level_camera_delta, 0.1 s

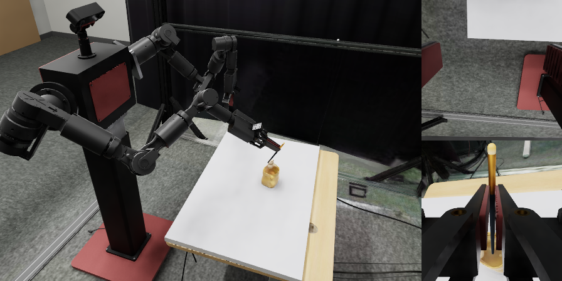R 259 733 1022, 82 57 -1, -20 27 -94, 5. L 94 811 1470, -2 100 2, -32 1 -95, 86. Camera 960, 0 56 83, 100 0 0

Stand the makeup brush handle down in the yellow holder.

R519504514492492494495
